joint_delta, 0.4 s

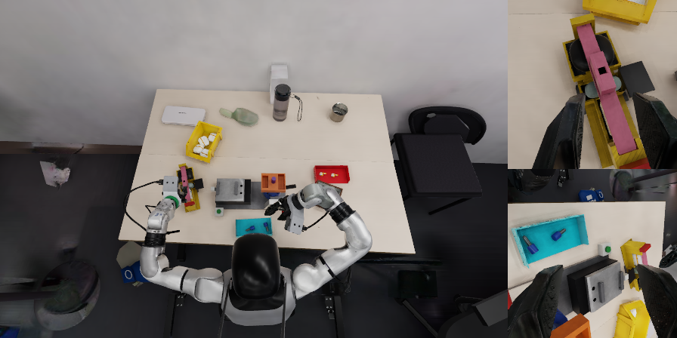R joints -111 -81 85 -3 42 -53 71, 205 -59 230, -19 65 -74, 14 76 64, 56. L joints -39 79 -7 4 -82 57 6, 361 289 124, 75 -7 -66, -9 -100 -1, 35. Camera 2 0 1058, 41 0 -91, -4 -100 -2

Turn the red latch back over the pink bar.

R500500500500500500500501 L560577456548686347136501
